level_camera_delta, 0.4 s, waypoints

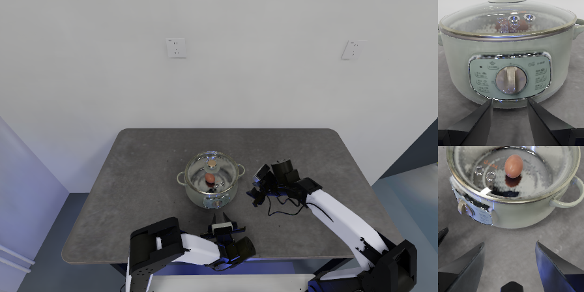R 141 688 443, -54 73 42, 62 0 78, 45. L 19 788 381, -17 25 95, 99 3 17, 33. Camera 884, 2 72 70, 100 -2 0

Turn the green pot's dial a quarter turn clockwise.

R500500500500500500499 L502505499504496499499
